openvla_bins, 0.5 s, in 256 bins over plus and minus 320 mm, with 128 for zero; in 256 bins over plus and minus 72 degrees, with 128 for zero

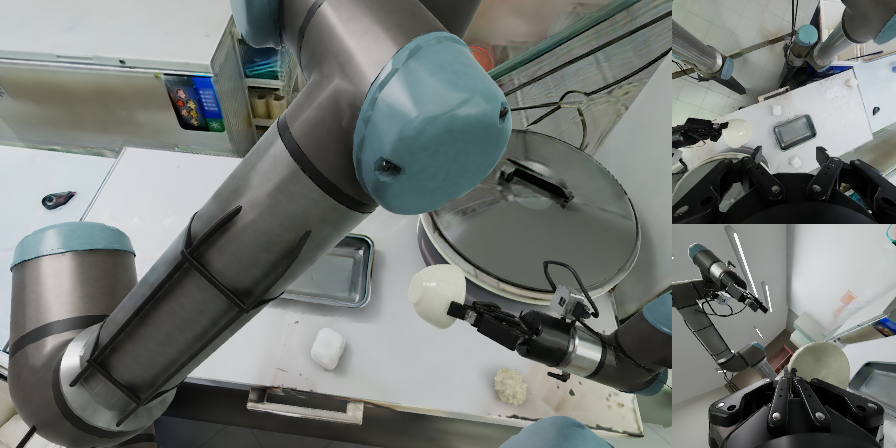R 188 133 659, -95 -32 -1, 5 -18 98, 4. L 39 -58 545, -15 49 86, -86 -49 13, 87. Camera 989, 0 -56 -83

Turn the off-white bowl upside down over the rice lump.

119 126 129 121 123 138 0 128 128 128 128 128 128 255
